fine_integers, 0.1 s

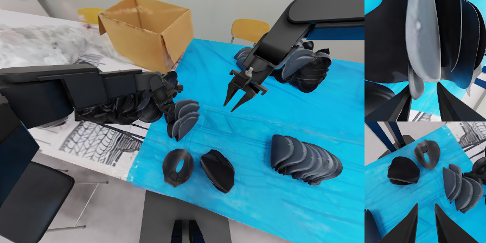R 447 -125 264, -34 40 -85, 73 68 2, 26. L 538 82 83, -34 -34 -88, -79 -40 46, 37. Base. Camera 217 25 569, 50 0 -87, 0 -100 0
44699,-12466,26379,-10418,-24113,-3226,2554,53825,8207,8252,22873,-13462,-1730,3724,0,0,0

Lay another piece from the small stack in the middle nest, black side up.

44704,-12467,26379,-10423,-24116,-3238,2571,53412,7887,7375,22834,-13464,-1799,3830,1,0,-1
